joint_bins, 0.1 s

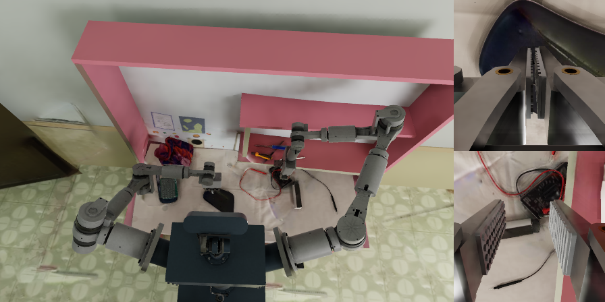R joints -1 49 2 -111 85 73 2, 367 -277 239, 12 -2 -99, 99 -11 12, 34. L joints 27 99 -22 -81 -56 90 -94, 330 56 45, 1 0 -100, 2 -100 0, 2. Camera -163 -26 1438, 47 1 -89, 3 -100 0

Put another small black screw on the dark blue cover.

128 128 128 128 128 128 128 114 125 132 135 127 125 127 127 0
